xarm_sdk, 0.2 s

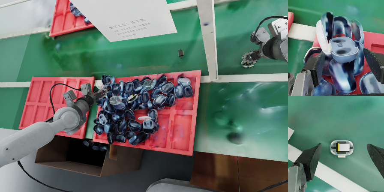R 700 -313 95, 40 23 -89, 50 -87 0, 70. L 561 361 74, 64 2 -77, 21 -97 15, 57. Camera 304 -200 861, 25 38 -89, 11 -93 -36
right.set_servo_cartesian([700.3, -312.5, 95.5, 179.9, -27.4, 30.1])
right.set_gripper_position(595)
left.set_servo_cartesian([561.5, 360.9, 74.3, 168.6, -38.6, 19.4])
left.set_gripper_position(486)

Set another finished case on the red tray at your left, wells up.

right.set_servo_cartesian([700.2, -312.5, 95.5, 179.9, -27.3, 30.2])
right.set_gripper_position(596)
left.set_servo_cartesian([564.0, 360.4, 74.8, 168.4, -38.6, 19.5])
left.set_gripper_position(233)
